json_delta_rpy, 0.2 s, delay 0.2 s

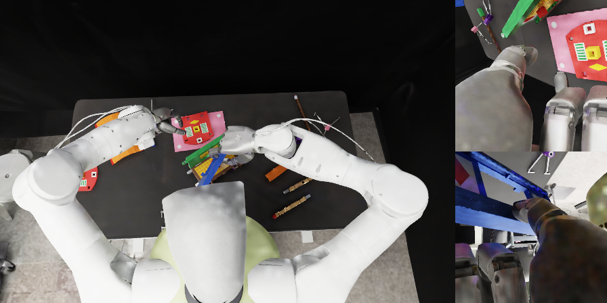R 365 -19 276, -4 39 -92, -49 -81 -32, 16, tips -39 -81 197, -36 -103 195, -20 -74 103, 1 -77 96, 20 -84 87. L 508 116 192, -21 -58 -79, 82 33 -46, 33, tips -46 72 200, -44 113 200, -20 74 102, 0 76 96, 18 82 86. Camera 58 -20 1217, 33 -2 -94, -3 -100 1

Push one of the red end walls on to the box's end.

{"right": {"position": {"x": -3.6, "y": -5.5, "z": -10.0}, "rotation": {"roll": 0.9, "pitch": -0.3, "yaw": -1.8}, "grip": 0.00}, "left": {"position": {"x": 4.0, "y": -2.4, "z": -7.3}, "rotation": {"roll": 1.8, "pitch": -0.6, "yaw": -0.9}, "grip": 0.37}}
